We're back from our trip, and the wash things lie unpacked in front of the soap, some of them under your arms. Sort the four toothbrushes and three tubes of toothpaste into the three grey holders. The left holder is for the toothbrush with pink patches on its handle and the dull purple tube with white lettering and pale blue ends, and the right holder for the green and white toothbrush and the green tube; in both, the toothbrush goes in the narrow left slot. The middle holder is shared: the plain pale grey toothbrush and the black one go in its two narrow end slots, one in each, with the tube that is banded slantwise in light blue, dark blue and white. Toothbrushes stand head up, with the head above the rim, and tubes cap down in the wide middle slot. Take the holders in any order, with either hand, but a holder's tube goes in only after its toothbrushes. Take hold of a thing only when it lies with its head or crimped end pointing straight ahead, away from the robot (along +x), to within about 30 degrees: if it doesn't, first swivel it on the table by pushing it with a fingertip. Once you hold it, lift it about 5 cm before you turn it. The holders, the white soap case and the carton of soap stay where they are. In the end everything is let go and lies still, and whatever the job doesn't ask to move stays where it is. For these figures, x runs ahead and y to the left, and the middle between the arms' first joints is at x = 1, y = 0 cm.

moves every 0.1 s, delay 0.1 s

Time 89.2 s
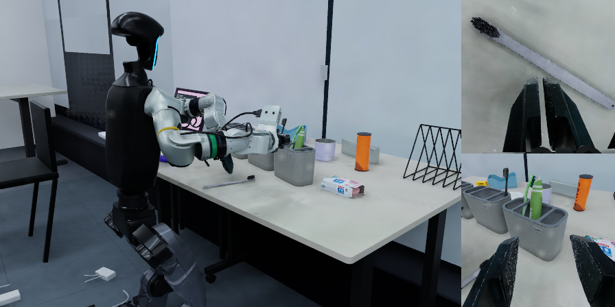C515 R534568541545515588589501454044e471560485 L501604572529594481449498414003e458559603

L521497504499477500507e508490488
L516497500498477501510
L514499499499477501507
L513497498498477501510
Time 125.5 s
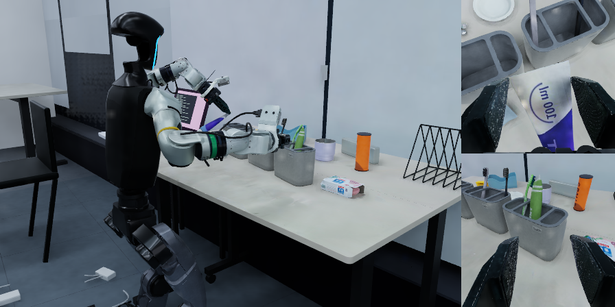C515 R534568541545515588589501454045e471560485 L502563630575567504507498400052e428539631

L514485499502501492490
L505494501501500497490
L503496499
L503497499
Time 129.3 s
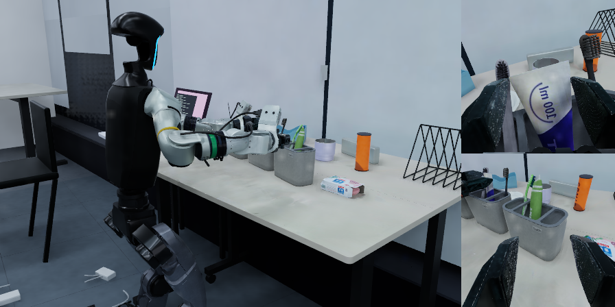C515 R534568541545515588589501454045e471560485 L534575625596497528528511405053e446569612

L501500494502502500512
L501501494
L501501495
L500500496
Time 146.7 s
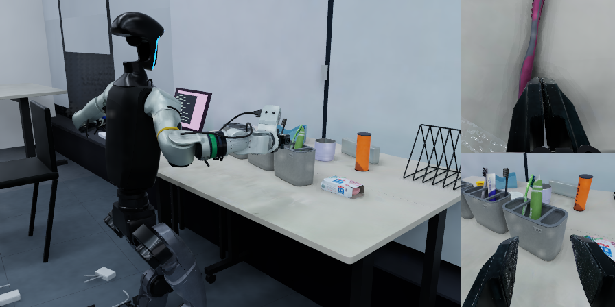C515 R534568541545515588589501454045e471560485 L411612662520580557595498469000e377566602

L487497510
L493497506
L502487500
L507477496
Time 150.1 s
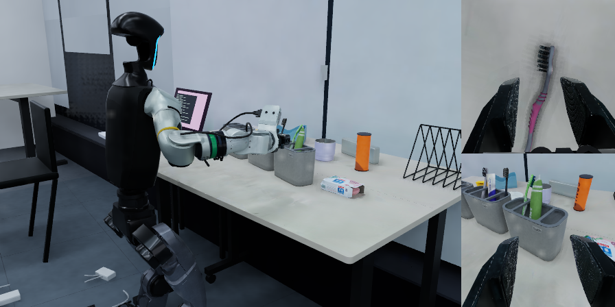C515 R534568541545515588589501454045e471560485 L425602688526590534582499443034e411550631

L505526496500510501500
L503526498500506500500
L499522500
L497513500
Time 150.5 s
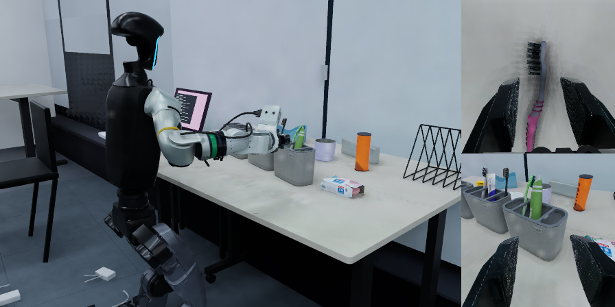C515 R534568541545515588589501454045e471560485 L427610687529590532577498436034e414554630

L496506500
L496503500500500502466
L500503499500501501466
L500502498500501501480
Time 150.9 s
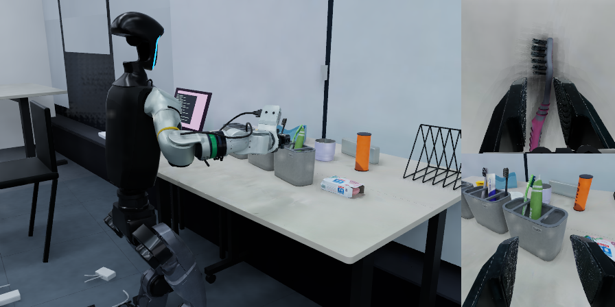C515 R534568541545515588589501454045e471560485 L426611687529590533577499436006e416554630

L501502498499501501495
L501502498499500500495
L499502499499499500495
L500488499
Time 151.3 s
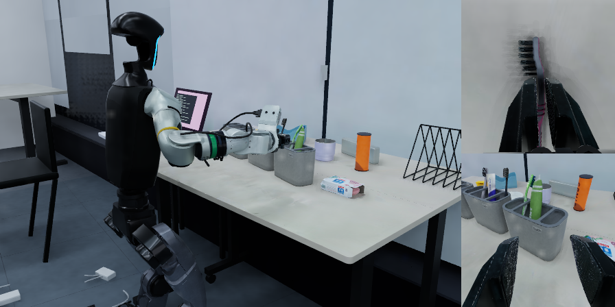C515 R534568541545515588589501454045e471560485 L426611687528590533576499436006e415554630

L500474499
L505463498
L509459499
L504474499
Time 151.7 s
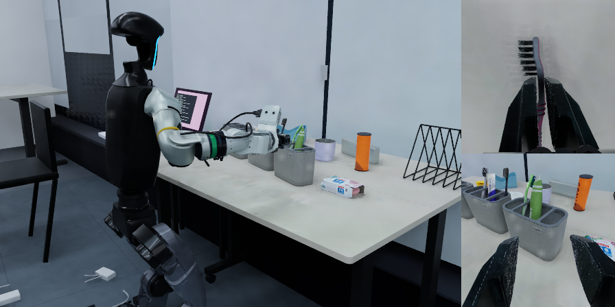C515 R534568541545515588589501454045e471560485 L425601687527591532577500436006e410551631

L503488499
L501496499
L500496501
L501496501
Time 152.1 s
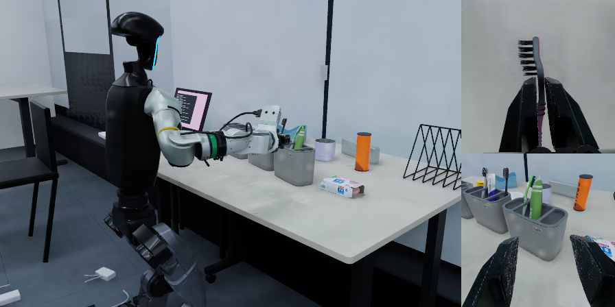C515 R534568541545515588589501454045e471560485 L426599686527591531576499435006e409548631

L500496502
L500497501
hold
hold
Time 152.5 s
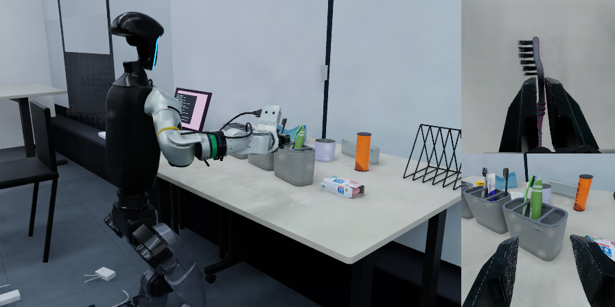C515 R534568541545515588589501454045e471560485 L426598686528591532576499435006e409548631

hold
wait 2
L513491494503501497495
L526481487506503493495
L543470479508506488495
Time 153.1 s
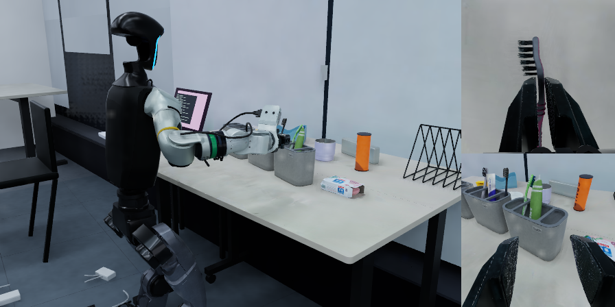C515 R534568541545515588589501454045e471560485 L426597685527590534577501436006e405548630

L556462476510507484495
L558458476511507483495
L556455476511507482495
L554455476511507483495
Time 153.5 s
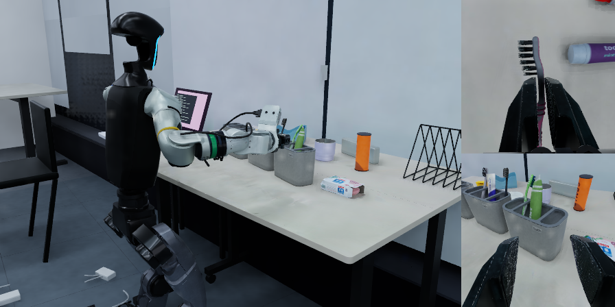C515 R534568541545515588589501454045e471560485 L443586677543580542571498430006e398549627

L551460475510506484495
L549460475510506485495
L547461475510505485495
L545462475510505486495
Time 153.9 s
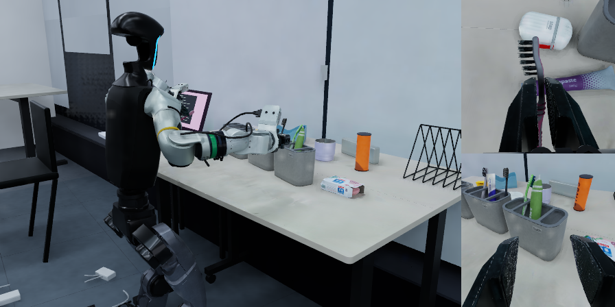C515 R534568541545515588589501454045e471560485 L461573668559566547565496424006e401553628

L545463475510505485495
L542467477509505487495e527513504
L540470478508505488495e529512503
L524482487505503493495
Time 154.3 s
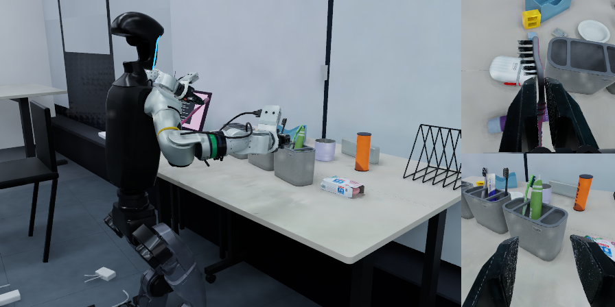C515 R534568541545515588589501454045e471560485 L477561660572549549559494419006e407556629

L508493495502501498495
L502499500
L502498499
L502497500
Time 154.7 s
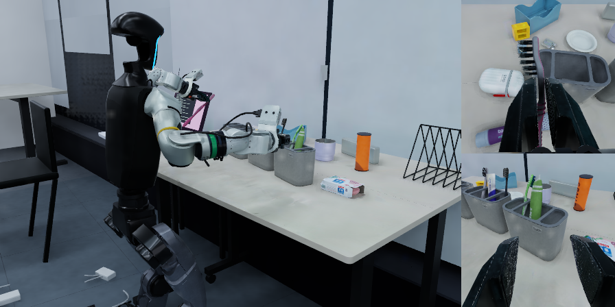C515 R534568541545515588589501454045e471560485 L478560658573548549558495419006e411557629

L502497500
L501498500
hold
hold
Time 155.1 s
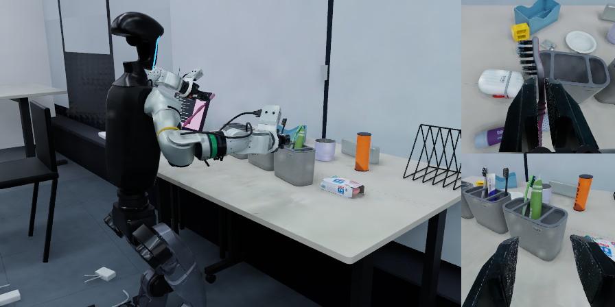C515 R534568541545515588589501454045e471560485 L479559658573547549558494419006e411557629

hold
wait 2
L508492503505500495495
L516484507509500490495
L522476512514500485495
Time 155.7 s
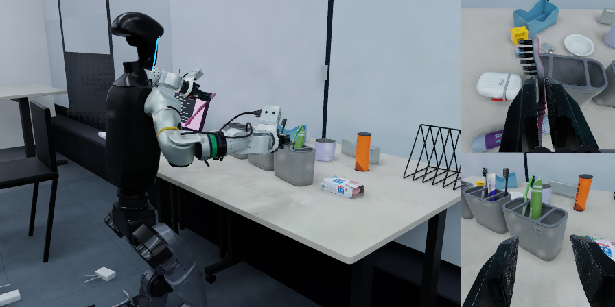C515 R534568541545515588589501454045e471560485 L480558659575544549557494418006e412558629

L524472514516501483495
L526471514517501483495
L526472514517500483495
L526476514517500483495
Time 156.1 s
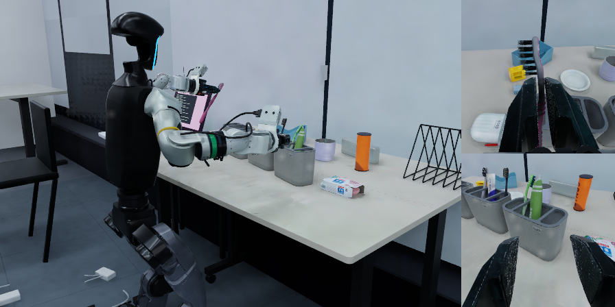C515 R534568541545515588589501454045e471560485 L491549663583516554555496417006e417562628

L526480514517500483495
L526483514518501482495
L526486513518501483495
L524490511516500486495
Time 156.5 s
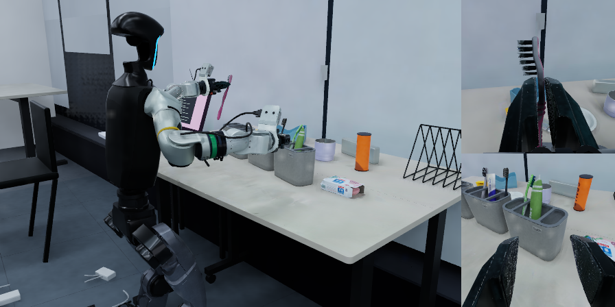C515 R534568541545515588589501454045e471560485 L500544669584488553554498416006e424565626

L522493509514500489495
L517505507509500494495
L513515505506500498495
L509523501503501501495
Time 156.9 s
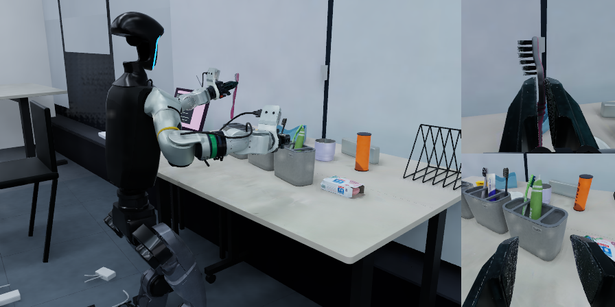C515 R534568541545515588589501454045e471560485 L506546673581475553555500416006e433566623

L507525498502501502495
L505527497502501502495
L505530497501501503495
L504533496501502504495
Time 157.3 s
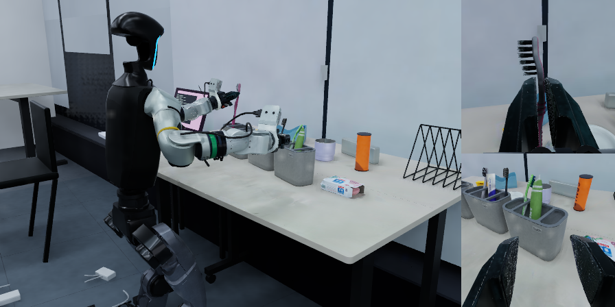C515 R534568541545515588589501454045e471560485 L507557673581477553555501416006e436568621

L504535496501502504495
L504531495501502503495
L503525496501501503495
L502510496
